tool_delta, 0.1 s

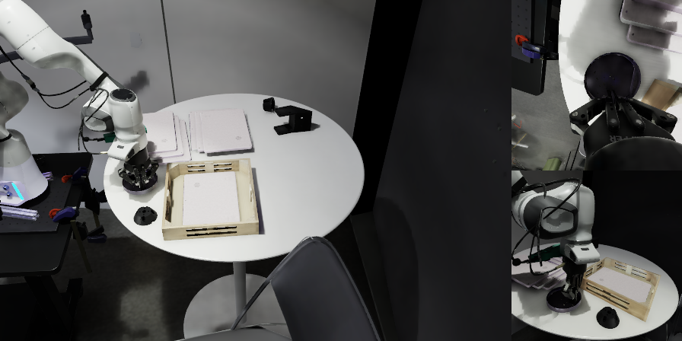R -375 991 1089, 0 100 -1, 91 0 41, 7. Camera 1006, 0 65 76, 100 0 0

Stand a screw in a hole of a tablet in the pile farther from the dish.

R501500501500501499494
